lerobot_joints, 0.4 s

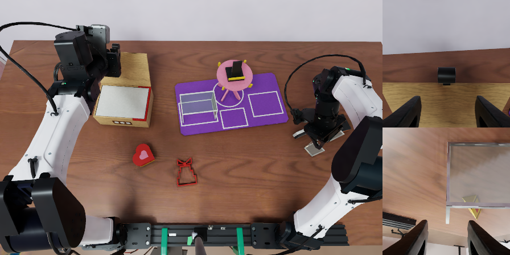R joints -14 118 87 -80 22 -47, 277 -388 100, -41 -29 -87, 59 -81 0, 34. L joints 3 95 74 -10 8 5, 500 267 251, 85 -7 -52, -8 -100 -1, 45. Camera 67 36 793, 35 -1 -94, 0 -100 1
{"right_j1.pos": -13.7, "right_j2.pos": 117.8, "right_j3.pos": 87.3, "right_j4.pos": -80.1, "right_j5.pos": 22.2, "right_j6.pos": -46.5, "right_grip.pos": 36, "left_j1.pos": 3.4, "left_j2.pos": 95.2, "left_j3.pos": 73.5, "left_j4.pos": -9.6, "left_j5.pos": 7.7, "left_j6.pos": 4.5, "left_grip.pos": 48}

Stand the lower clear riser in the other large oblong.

{"right_j1.pos": -14.6, "right_j2.pos": 117.2, "right_j3.pos": 84.2, "right_j4.pos": -77.2, "right_j5.pos": 22.4, "right_j6.pos": -47.2, "right_grip.pos": 35, "left_j1.pos": 3.4, "left_j2.pos": 95.2, "left_j3.pos": 73.5, "left_j4.pos": -9.6, "left_j5.pos": 7.7, "left_j6.pos": 4.5, "left_grip.pos": 48}
